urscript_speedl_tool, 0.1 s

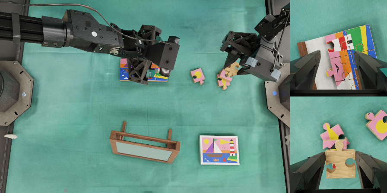R 251 587 195, -23 93 -28, -90 -9 43, 37. L 35 599 223, 51 86 8, -25 24 -94, 41. Camera 664, 0 98 19, 100 0 0

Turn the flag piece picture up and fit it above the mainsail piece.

speedl(in_tool([0.038, 0.046, -0.009, -0.28, -0.36, -0.54]), a=5) # right
rq_move(152) # right
speedl(in_tool([0.015, 0.017, -0.047, 0.21, 0.24, 0.69]), a=5) # left
rq_move(75) # left
